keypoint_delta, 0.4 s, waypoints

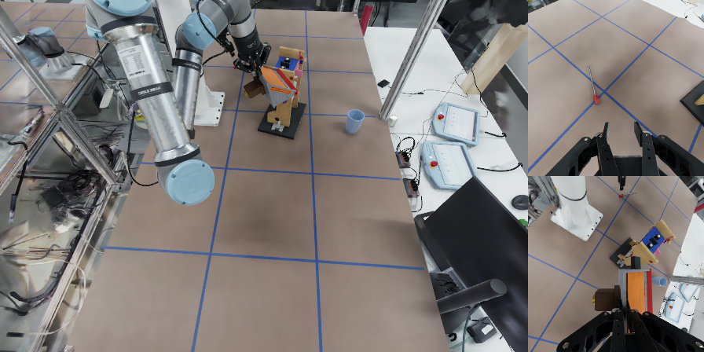R -19 554 820, 24 95 19, 86 -30 41, 7. L -186 833 1421, 31 93 21, 61 -3 -79, 52. Camera 1008, 0 82 58, 100 0 0

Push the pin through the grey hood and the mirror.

R500500500507498503495503497 L491586566501493560479488524
